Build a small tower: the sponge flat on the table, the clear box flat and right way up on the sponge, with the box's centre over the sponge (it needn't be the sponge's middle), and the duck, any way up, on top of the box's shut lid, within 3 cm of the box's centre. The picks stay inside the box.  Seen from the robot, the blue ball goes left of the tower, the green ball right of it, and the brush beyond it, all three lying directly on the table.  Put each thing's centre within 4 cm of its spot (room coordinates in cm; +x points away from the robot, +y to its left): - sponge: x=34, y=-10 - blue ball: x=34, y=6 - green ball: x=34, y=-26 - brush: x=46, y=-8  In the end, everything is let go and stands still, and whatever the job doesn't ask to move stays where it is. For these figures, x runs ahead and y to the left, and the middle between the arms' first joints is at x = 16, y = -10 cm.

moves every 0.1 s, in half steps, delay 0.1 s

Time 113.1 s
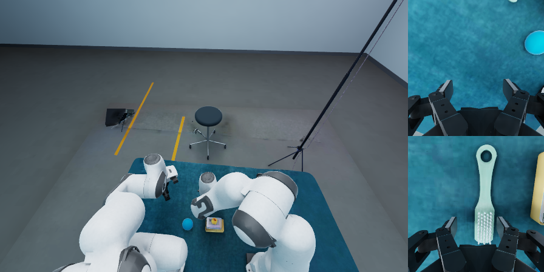C548 R509772356501600502495502400058e548621294 L448736355500600500545500411072e448616250

R659368451492502503500
R670378440492502507500
R674386438493502509500
R670392440495504508500
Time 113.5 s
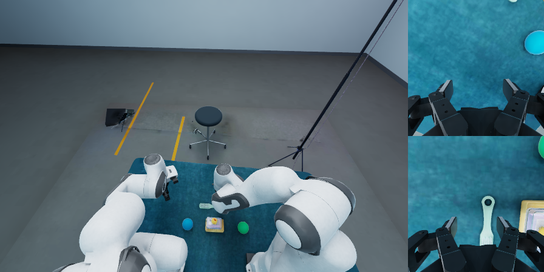C548 R531755357504600501495502400058e575613286 L448736355500600500545500411072e448616250

R666396442497502508500
R643410448498500506500
R619426451500498506500
R573454457500496506500
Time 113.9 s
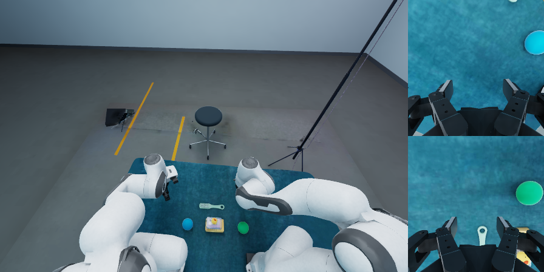C548 R556741354502600499492499400058e602614267 L448736355500600500545500411072e448616250

R537478463
R514496467
R506506472
R506510475
